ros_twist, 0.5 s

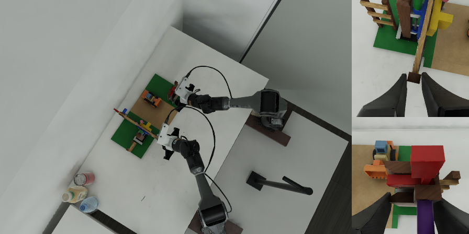R 454 -155 100, 67 -2 -74, -3 -100 -1, 49. L 387 68 135, 50 9 -86, 18 -98 0, 18. Camera 291 131 1440, 8 -14 -99, -86 -50 0

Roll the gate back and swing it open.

right_twist: {linear: {x: 0.004, y: 0.000, z: 0.000}, angular: {x: 0.00, y: 0.00, z: 0.00}}
right_gripper: {position: 0.046}
left_twist: {linear: {x: -0.005, y: -0.004, z: 0.000}, angular: {x: -0.01, y: 0.01, z: -0.07}}
left_gripper: {position: 0.018}
